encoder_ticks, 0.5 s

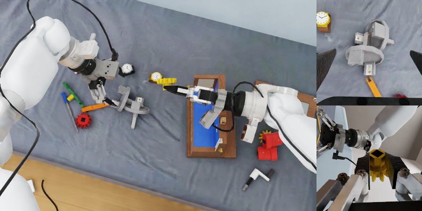R joints 1 73 -79 47 -58 28 66, 490 149 322, -8 99 8, -27 -10 96, 20. L joints 6 -50 49 -38 -26 -14 70, 516 298 123, -3 -57 -82, -100 -6 7, 96. Camera 85 59 1417, 31 9 -95, 27 -96 0
2056,2876,1146,2583,1385,2365,2801,20,2112,1483,2605,1613,1751,1885,2842,96

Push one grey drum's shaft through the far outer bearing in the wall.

2056,2876,1146,2583,1385,2365,2801,0,2110,1461,2635,1639,1814,1839,2792,96
